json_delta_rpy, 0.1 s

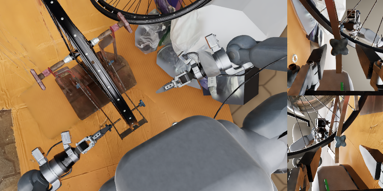R 254 -124 233, 9 96 -26, 15 -27 -95, 61. L 232 93 213, 15 -99 -3, -6 -4 100, 44. Camera 98 27 1428, 14 -8 -99, -50 -87 0

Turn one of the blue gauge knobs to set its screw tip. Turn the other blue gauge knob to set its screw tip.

{"right": {"grip": 0.61}, "left": {"position": {"x": -0.1, "y": 0.5, "z": -0.7}, "rotation": {"roll": 0.4, "pitch": -1.6, "yaw": 0.1}, "grip": 0.18}}
